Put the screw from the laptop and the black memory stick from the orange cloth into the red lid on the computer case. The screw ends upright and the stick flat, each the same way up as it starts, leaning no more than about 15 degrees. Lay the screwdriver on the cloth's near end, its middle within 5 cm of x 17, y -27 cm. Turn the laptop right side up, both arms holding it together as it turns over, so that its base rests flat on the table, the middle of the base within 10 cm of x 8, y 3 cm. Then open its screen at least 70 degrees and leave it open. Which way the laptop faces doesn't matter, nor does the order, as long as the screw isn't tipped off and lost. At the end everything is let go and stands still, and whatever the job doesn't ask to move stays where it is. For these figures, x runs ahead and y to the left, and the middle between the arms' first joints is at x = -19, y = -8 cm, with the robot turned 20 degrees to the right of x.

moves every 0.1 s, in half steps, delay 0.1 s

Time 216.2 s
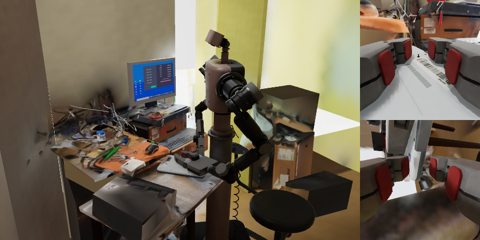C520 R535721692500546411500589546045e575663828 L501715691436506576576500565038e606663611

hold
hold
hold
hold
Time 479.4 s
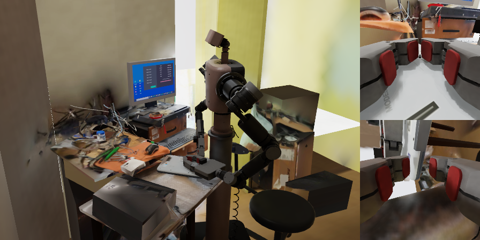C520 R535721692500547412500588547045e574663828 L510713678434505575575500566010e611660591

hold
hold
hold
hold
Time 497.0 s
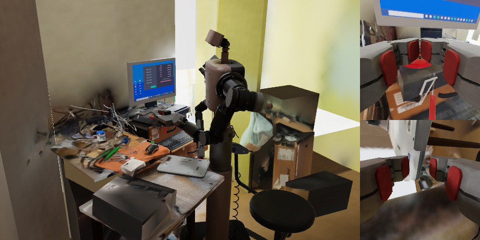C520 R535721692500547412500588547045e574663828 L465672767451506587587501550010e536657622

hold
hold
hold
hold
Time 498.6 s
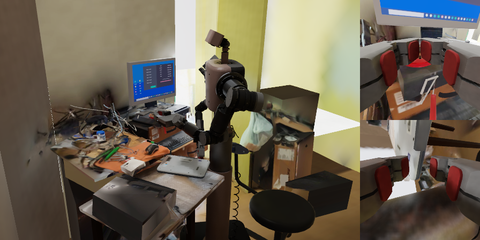C520 R535721692500547412500588547046e574663828 L465673767451506587587501549010e537657623

L500506500
hold
hold
L500500500500500500518
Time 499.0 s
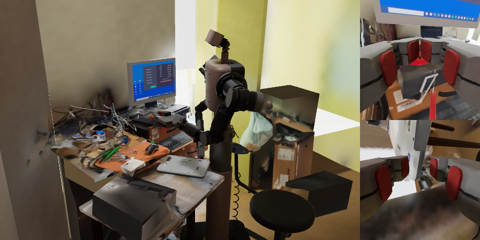C520 R535721692500547412500588547046e574663828 L465674767451506587587500550010e537657623

L500500500500500500518
hold
hold
hold
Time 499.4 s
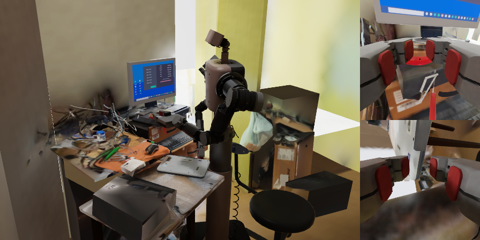C520 R535721692500547412500588547046e574663828 L465674767451506587587500550027e537657623

hold
hold
hold
hold
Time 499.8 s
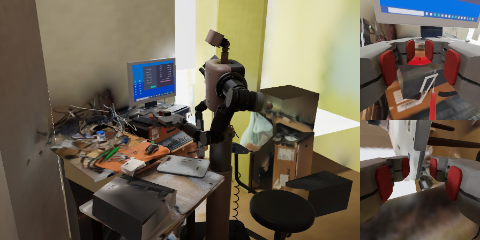C520 R535721692500547412500588547046e574663828 L465674767451506587587500550027e537657623

hold
hold
hold
hold
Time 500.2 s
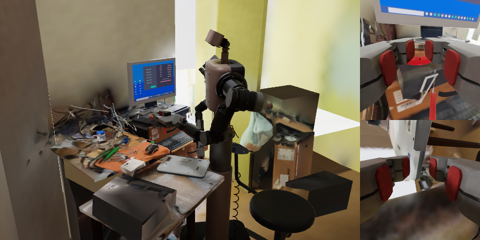C520 R535721692500547412500588547045e574663828 L465674767451506587587500550025e537657623

hold
hold
hold
hold
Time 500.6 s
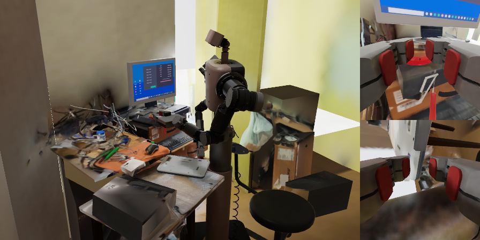C520 R535721692500547412500588547045e574663828 L465674767451506587587500550028e537657623

hold
hold
hold
hold
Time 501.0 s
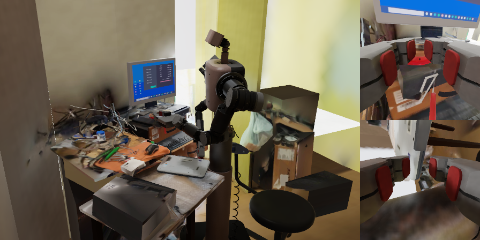C520 R535721692500547412500588547044e574663828 L465674767451506587587500550025e537657623

hold
hold
hold
hold
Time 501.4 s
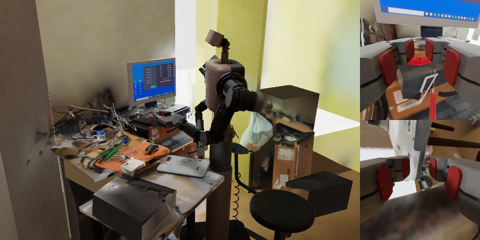C520 R535721692500547412500588547044e574663828 L465674767451506587587500550027e537657623

hold
hold
hold
hold
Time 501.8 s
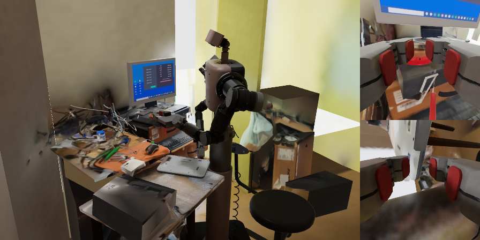C520 R535721692500547412500588547044e574663828 L465674767451506587587500550028e537657623

hold
hold
hold
hold
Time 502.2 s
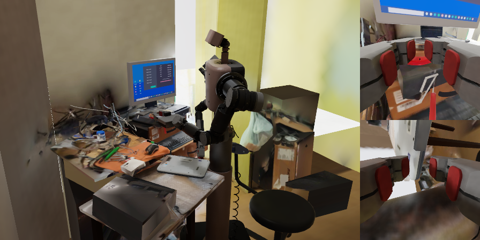C520 R535721692500547412500588547045e574663828 L465674767451506587587500550024e537657623

hold
hold
hold
hold
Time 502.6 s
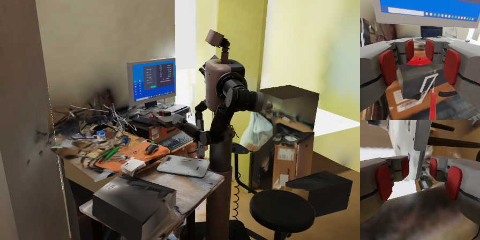C520 R535721692500547412500588547045e574663828 L465674767451506587587500550028e537657623

hold
hold
hold
hold
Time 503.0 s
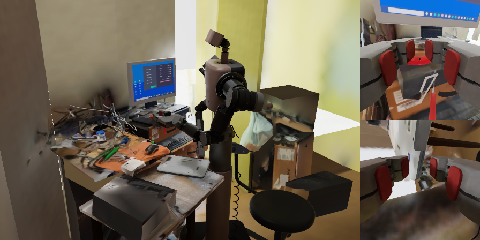C520 R535721692500547412500588547045e574663828 L465674767451506587587500550028e537657623

hold
hold
hold
hold
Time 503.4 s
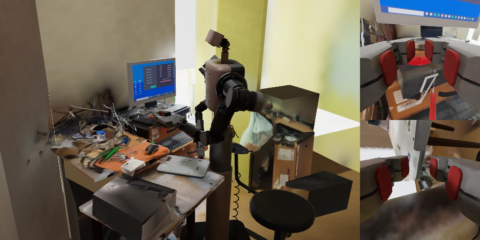C520 R535721692500547412500588547046e574663828 L465674767451506587587500550025e537657623

hold
L500494500
L500488500
L500482500
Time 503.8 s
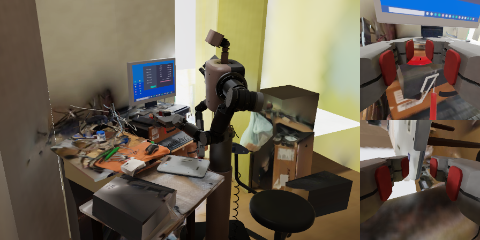C520 R535721692500547412500588547046e574663828 L464673767450506587587500550028e537657623

L500476500
L500486500
hold
hold
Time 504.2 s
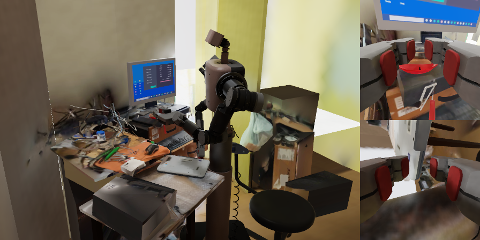C520 R535721692500547412500588547046e574663828 L464669767450505587587500550025e535656622

hold
hold
hold
hold
